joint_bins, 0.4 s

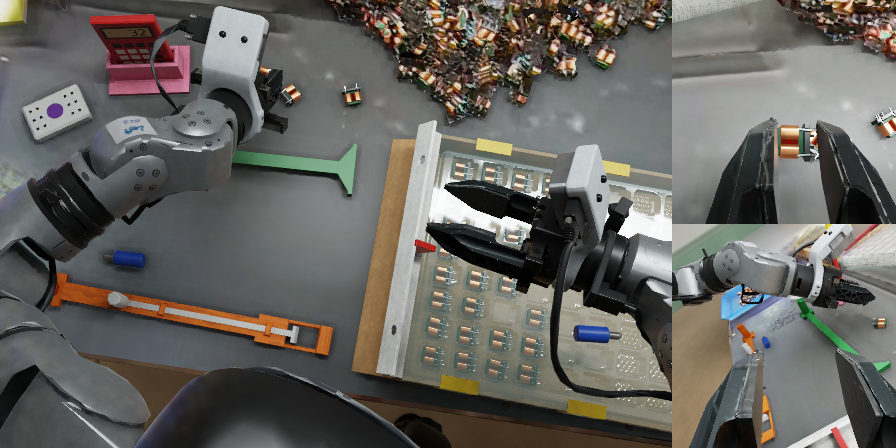R joints -55 -51 48 6 75 21 57, 265 3 183, -11 99 -13, 90 4 -43, 41. L joints -22 58 -17 -11 -85 32 46, 345 229 60, 76 11 -64, 19 -98 7, 21. Camera 100 17 724, 20 11 -97, 47 -88 0

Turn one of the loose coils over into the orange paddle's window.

123 137 129 150 141 142 148 129 151 136 131 107 150 109 104 44
